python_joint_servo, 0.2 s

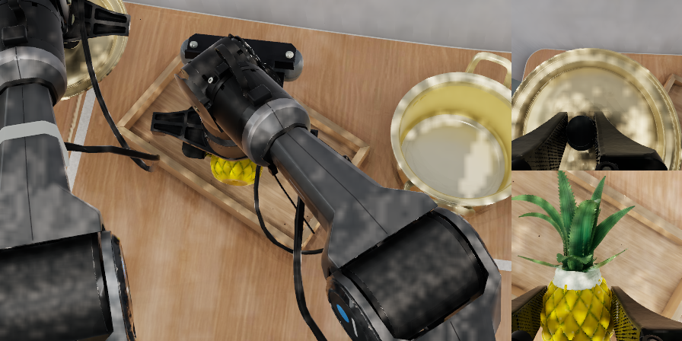R joints 40 116 -85 -9 58 45, 335 99 66, 20 -1 -98, 2 -100 1, 53. L joints 20 90 -75 -2 44 18, 397 301 182, 48 19 -86, 10 -98 -16, 23. Camera -53 22 911, 40 6 -92, 15 -99 0
right.servo_j([0.694, 2.017, -1.490, -0.165, 1.010, 0.780])
right.gripper.move(0.053)
left.servo_j([0.346, 1.571, -1.306, -0.039, 0.766, 0.322])
left.gripper.move(0.023)

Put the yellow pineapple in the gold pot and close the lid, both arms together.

right.servo_j([0.638, 1.872, -1.511, -0.147, 1.108, 0.695])
right.gripper.move(0.047)
left.gripper.move(0.016)
